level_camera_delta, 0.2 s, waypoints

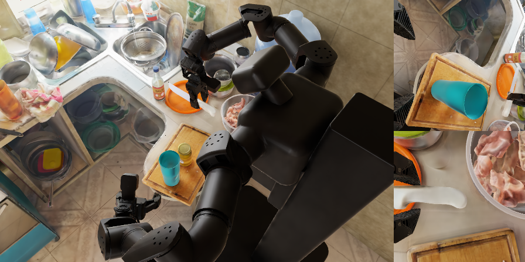R 18 1146 947, 16 99 1, -61 10 -79, 40. L -194 1056 464, 7 71 70, 99 1 -10, 85. Camera 1222, 0 82 57, 100 0 0

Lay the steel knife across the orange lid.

R476536560500518500460 L499499500500500500499
